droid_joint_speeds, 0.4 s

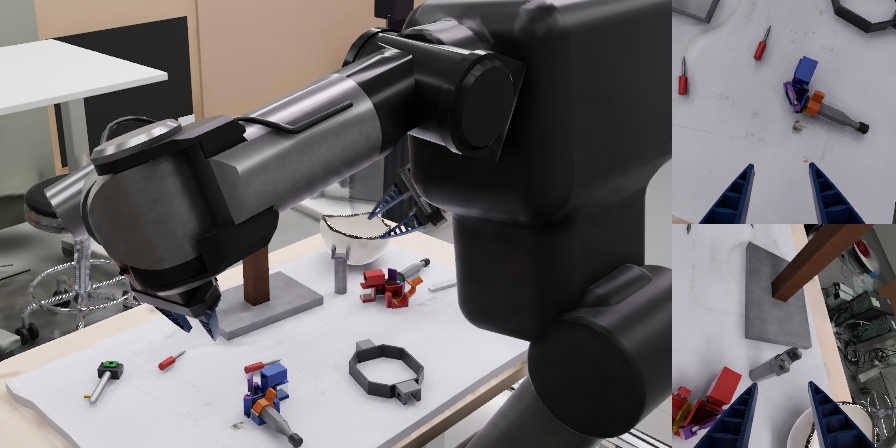R joints -14 -66 33 -96 65 -24 -24, 423 -213 135, 53 62 -58, 80 -14 59, 38. L joints -10 79 -20 -111 -82 -58 -32, 306 269 169, 13 -48 -87, -97 -26 0, 39. Camera -554 884 768, 65 -65 -40, -71 -70 0

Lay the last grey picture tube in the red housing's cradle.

[-0.46, -0.10, 0.36, 0.23, 0.20, -0.34, 0.31, 0.62, 0.00, 0.00, 0.00, 0.00, 0.00, 0.00, 0.00, 0.62]
